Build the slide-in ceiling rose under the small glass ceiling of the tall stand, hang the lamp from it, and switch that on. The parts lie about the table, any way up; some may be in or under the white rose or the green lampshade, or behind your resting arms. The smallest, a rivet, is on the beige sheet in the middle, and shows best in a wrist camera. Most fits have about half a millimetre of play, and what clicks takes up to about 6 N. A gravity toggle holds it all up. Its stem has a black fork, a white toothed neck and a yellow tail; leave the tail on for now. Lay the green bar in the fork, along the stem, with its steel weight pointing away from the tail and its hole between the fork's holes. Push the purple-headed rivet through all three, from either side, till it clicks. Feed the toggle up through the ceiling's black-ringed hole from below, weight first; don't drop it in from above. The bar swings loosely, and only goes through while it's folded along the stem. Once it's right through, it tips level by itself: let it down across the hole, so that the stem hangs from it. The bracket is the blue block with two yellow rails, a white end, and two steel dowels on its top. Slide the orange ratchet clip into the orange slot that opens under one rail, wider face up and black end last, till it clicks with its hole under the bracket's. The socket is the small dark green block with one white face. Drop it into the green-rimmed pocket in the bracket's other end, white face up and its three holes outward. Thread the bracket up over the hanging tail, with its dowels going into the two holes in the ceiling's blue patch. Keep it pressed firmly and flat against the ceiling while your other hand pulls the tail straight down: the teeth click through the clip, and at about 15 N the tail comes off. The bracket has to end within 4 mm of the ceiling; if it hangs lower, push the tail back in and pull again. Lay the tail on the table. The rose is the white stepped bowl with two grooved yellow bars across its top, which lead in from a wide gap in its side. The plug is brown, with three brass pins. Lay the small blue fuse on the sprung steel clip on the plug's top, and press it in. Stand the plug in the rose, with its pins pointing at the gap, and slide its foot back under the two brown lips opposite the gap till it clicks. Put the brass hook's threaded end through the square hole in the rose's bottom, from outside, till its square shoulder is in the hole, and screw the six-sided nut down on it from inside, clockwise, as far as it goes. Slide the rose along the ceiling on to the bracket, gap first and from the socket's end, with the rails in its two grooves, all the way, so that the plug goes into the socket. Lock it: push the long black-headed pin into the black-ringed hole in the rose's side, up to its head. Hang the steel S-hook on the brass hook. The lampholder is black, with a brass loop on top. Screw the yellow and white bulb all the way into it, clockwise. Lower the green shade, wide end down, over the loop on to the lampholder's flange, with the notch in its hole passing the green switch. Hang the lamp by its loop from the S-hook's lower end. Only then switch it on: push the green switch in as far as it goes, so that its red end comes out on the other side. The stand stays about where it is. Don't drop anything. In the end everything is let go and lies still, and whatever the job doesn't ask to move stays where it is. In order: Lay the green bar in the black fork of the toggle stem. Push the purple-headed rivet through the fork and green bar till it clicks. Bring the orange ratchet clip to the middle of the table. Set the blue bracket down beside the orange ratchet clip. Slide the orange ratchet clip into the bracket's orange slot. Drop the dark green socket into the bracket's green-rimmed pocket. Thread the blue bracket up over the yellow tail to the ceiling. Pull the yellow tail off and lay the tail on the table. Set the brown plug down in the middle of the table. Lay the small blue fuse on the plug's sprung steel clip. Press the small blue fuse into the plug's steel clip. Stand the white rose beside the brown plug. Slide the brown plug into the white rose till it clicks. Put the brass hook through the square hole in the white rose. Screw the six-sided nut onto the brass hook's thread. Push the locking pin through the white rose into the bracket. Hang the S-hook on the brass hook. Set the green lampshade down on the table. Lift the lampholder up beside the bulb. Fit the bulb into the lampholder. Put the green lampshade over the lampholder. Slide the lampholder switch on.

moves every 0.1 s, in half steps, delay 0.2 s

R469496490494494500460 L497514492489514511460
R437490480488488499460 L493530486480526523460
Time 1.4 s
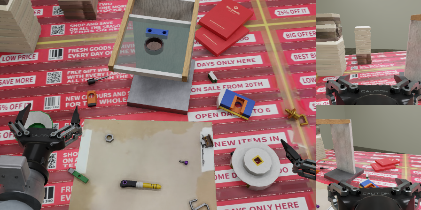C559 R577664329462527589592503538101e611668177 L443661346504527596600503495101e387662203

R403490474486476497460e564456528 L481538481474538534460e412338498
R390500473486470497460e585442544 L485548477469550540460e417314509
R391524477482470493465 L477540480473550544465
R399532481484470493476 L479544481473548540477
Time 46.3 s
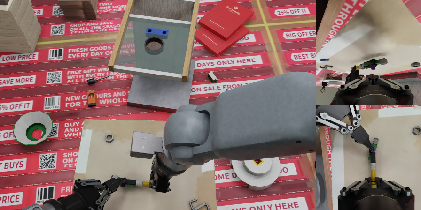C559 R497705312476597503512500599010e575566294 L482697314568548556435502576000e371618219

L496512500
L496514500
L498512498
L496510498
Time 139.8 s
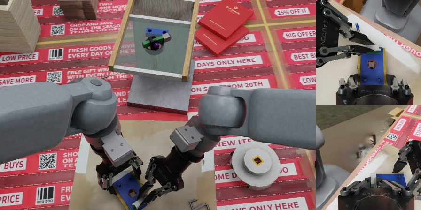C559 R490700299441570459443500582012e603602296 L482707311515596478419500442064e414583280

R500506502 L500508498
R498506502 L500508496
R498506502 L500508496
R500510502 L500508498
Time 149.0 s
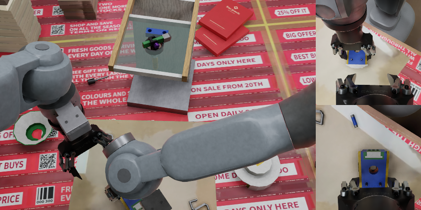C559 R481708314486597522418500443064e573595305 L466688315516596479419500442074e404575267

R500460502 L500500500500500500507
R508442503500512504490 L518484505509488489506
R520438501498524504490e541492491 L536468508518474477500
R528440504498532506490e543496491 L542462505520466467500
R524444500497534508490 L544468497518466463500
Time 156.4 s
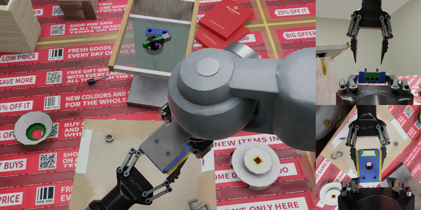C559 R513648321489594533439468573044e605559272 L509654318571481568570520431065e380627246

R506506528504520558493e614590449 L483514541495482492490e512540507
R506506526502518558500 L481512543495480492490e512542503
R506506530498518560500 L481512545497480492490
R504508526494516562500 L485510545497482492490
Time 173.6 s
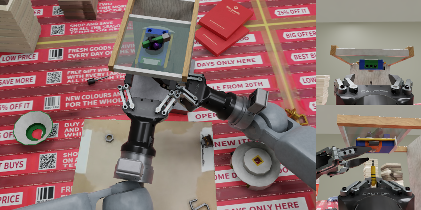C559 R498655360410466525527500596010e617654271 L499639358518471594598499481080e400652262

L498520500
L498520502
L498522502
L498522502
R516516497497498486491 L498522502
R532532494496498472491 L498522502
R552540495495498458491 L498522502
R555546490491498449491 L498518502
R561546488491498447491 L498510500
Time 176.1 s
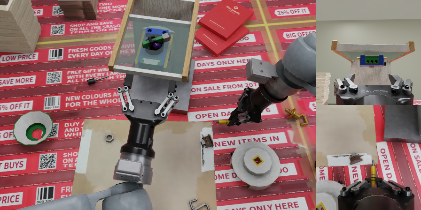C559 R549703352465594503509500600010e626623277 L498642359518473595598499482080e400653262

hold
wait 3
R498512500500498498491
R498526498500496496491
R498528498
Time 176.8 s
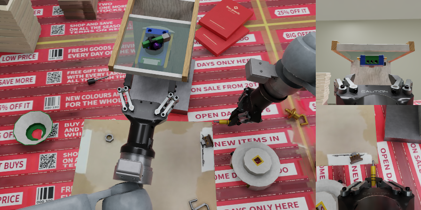C559 R549703352465594503509500600010e626623277 L498642359518473595598499482080e400653262

R502524498
R502516502
R502512502e498490504
R500506502e498488504
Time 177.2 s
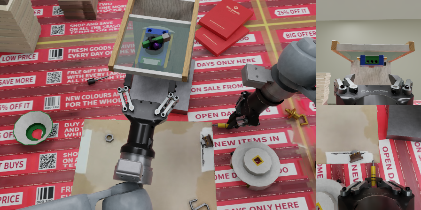C559 R549707352467594502507500600010e625623278 L498642359518473595598499482080e400653262

hold
hold
hold
R500500502500500500514
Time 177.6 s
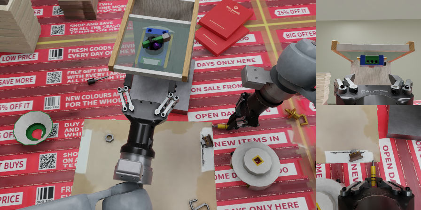C559 R549708352467594502507500600010e625622278 L498642359518473595598499482080e400653262

R500500500500500500510
R500500500500500500507
hold
R506484498
R512468499
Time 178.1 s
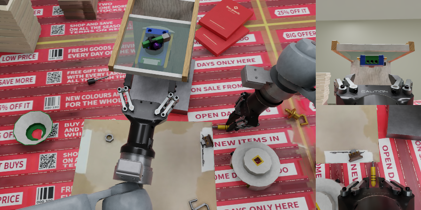C559 R549708352467594502507500600019e625622278 L498642359518473595598499482080e400653262

R514458501e510468495
R514458501e508466495
R510474501
R502492498
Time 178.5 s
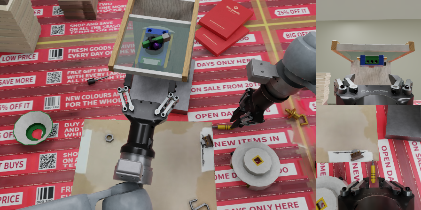C559 R551702352467594502507500600019e626619278 L498642359518473595598499482080e400653262

R498500496
R498500496
hold
hold
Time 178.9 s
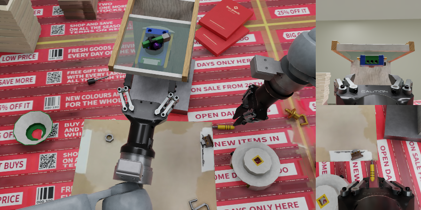C559 R552700352467594502507500600019e627617277 L498642359518473595598499482080e399652261

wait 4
L510518495492508507463
L521538489481516517463
L527552482474524524472
L535560478470530526490
L533566478470530526500
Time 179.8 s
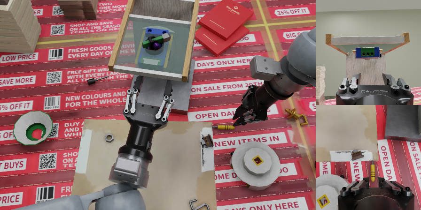C559 R552700352467594502507500600019e627617277 L502650357530488595595507471045e395648260

L533564478472530526500
L533566478470532528500
L531564478470534528500
L531564482472534526500e494474504
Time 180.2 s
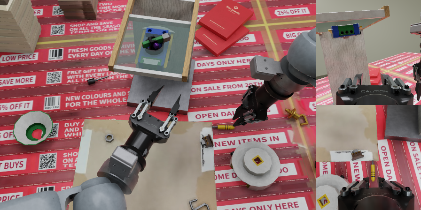C559 R552700352467594502507500600019e627617277 L511665352551517584583515447043e390639258

L527570486474534524500e503482512
L527566488474534524500
L529566488474534524500
L531566486475536522500
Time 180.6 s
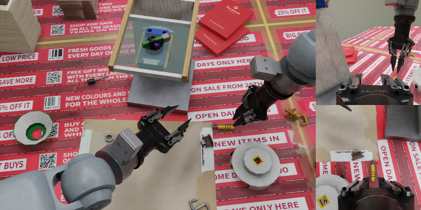C559 R552700352467594502507500600019e627617277 L518679347565544562562515423043e390632261

L529570488473538522500
L524566494476534523500
L522562497479532521500
L516548497483524515500
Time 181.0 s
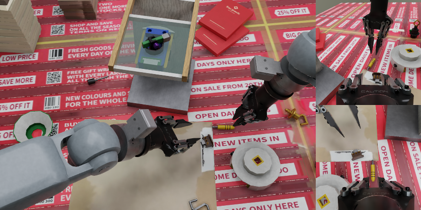C559 R552700352467594502507500600019e627617277 L525691342570561535539508408043e395627269

L508534507489516509500
L502518506496508506500e521478521
L497506508e509482511
L498500506
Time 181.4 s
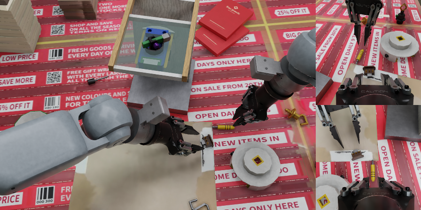C559 R552700352467594502507500600019e627617277 L529701340569571516523499403043e404624278

L500502504
L500500504
L500500504
hold
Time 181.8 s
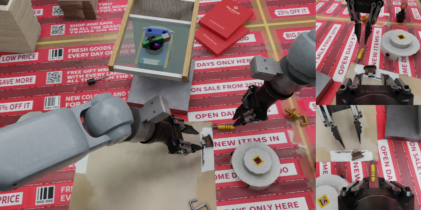C559 R552700352467594502507500600019e627617277 L528701340568571516523500403043e405623279

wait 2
L512514507500494498500
L521528509498490496500
L528530502496494496500
L524520508
L515510509e519490515
L510508507e515484513
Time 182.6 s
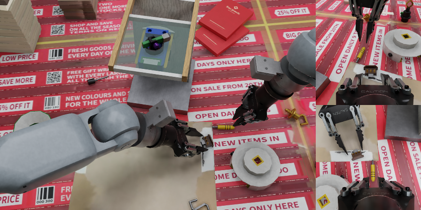C559 R552700352467594502507500600019e627617277 L533706341569570518527498404043e408626280

L502504504
hold
hold
hold
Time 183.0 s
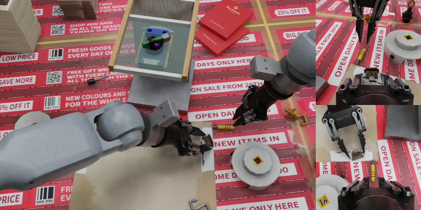C559 R552700352467594502507500600019e627617277 L534707342569570518527498404043e410625282

L500502500500500502470
L500502500500500502470
L500502498500502500478
L500502500500500500486
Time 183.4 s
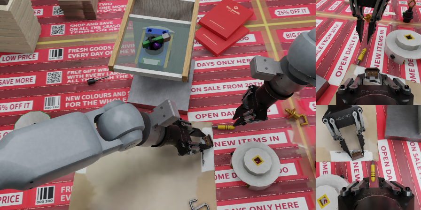C559 R552700352467594502507500600019e627617277 L534707342569570519527499404031e410625282

L498502500500500500486
L498502500500500500486
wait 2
L498480500
L498458498
L477452490525514512490
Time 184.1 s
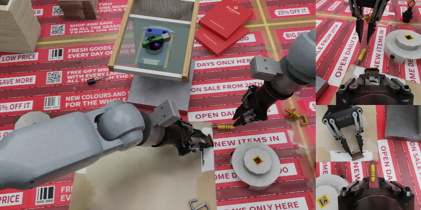C559 R552700352467594502507500600019e627617277 L534707342569570518527499404028e409624282

L455464479551530523490
L444480464558540534490
L447486456560542538490e473422478
L449486459560544540490
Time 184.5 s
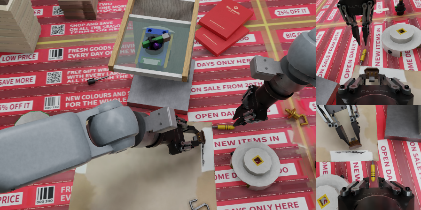C559 R552700352467594502507500600019e627617277 L525700340561574528508530405028e404613279

L447494454555544544490
L451494459551544547490
L453496459549544549490
L454498461547544553490
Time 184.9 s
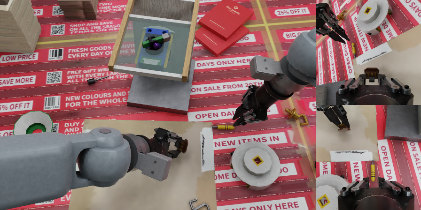C559 R552700352467594502507500600019e627617277 L515698335550576542471560425028e402599276

L454504461543544555490
L456504465540546559490
L452508467538544561490
L458508471530540556490
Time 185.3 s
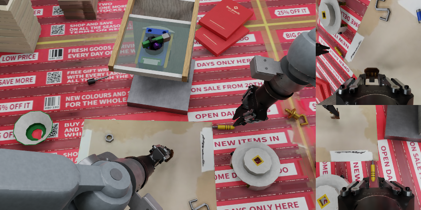C559 R552700352467594502507500600019e627617277 L503698328533575557424557468028e412581277

L462510473525534552490
L461508483523532554490
L459512481522534556490e533510520
L469508488517526543490e515520517
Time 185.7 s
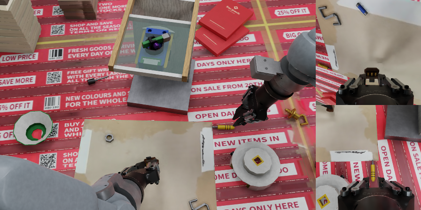C559 R552700352467594502507500600019e627617277 L495700324519573565403524501028e429569281

L479510487508516531490
L492502495505510516490
L498500498502504504490e502502502
Le488506499
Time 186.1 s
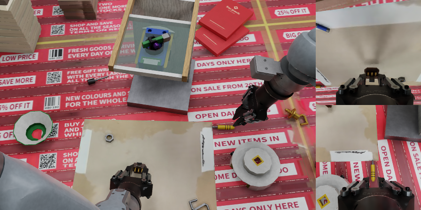C559 R552700352467594502507500600019e627617277 L489701322511571570401500516028e436570283

hold
L504498498
L504498498
hold
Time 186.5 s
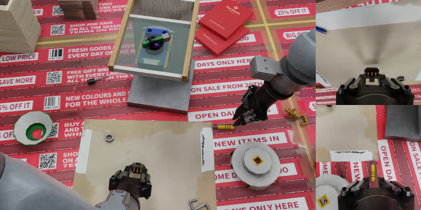C559 R552700352467594502507500600019e627617277 L489701323511571570401500516028e436570283

hold
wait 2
L500512500
L500526498498500500490
L498528500e473542512
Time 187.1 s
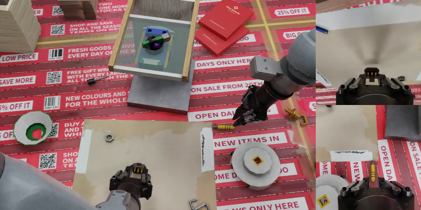C559 R552700352467594502507500600019e627617277 L490702322512571570401501516028e435571284

L500518504e461544510
L500512504
L502506504
L500502504e476518500
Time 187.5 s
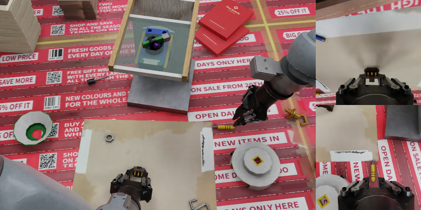C559 R552700352467594502507500600019e627617277 L489706322511571569401500516028e431577286

Le476516498
hold
hold
hold
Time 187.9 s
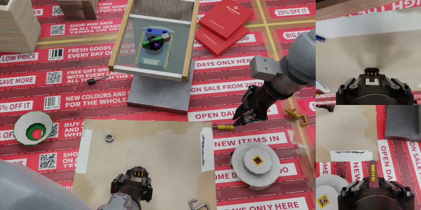C559 R552700352467594502507500600019e627617277 L489706322512571569401500516028e429579286

L500500500500500500514
L500500500500500500510
L500500500500500500507e466526496
Le454534495
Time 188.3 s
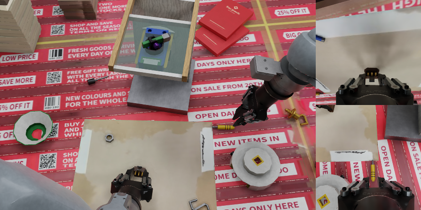C559 R552700352467594502507500600019e627617277 L489706322512571569401500516036e427580286

L497488488
L497474478
L498468468e457506479
L498468466e445518478
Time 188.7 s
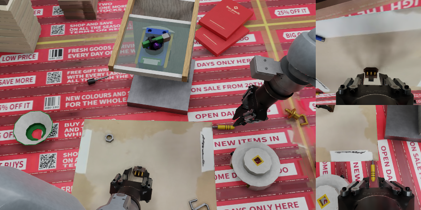C559 R552700352467594502507500600019e627617277 L489704320511571569401500516036e421584284

L500484476
L505494490
hold
hold
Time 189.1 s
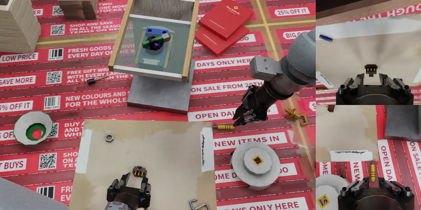C559 R552700352467594502507500600019e627617277 L488700317511571569401500516036e415583281

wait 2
L516494475488512507500
L531486452475522514500
L550476435467534518500
L559482422459544519500
L561492426461544516500e518468493
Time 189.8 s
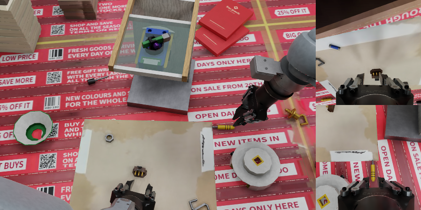C559 R552700352467594502507500600019e627617277 L493699307513583554405495531036e416578279

L556502435465540512500e526486508
L543508451473532508500
L532508470482522505500
L515506487490510501500
